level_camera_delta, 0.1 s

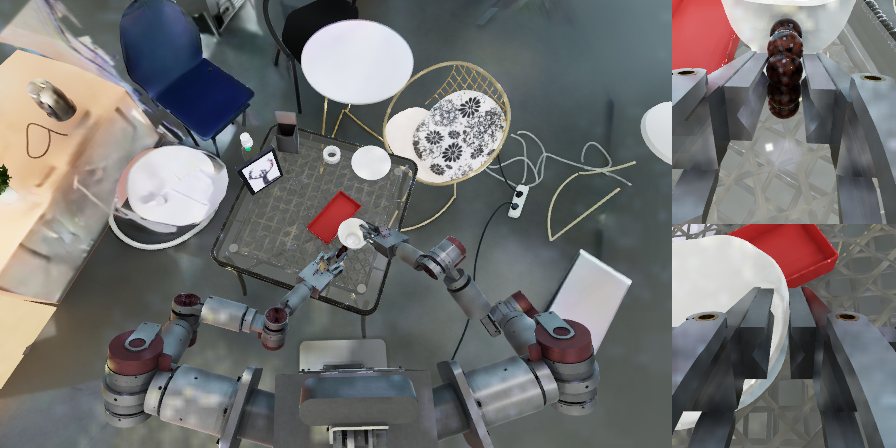R 94 1188 448, -43 68 59, 88 17 45, 8. L 5 1196 354, 48 57 67, 81 0 -59, 18. Camera 1286, -1 93 36, 100 1 0

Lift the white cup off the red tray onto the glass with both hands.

R502512499500500500492 L501511499500500500482
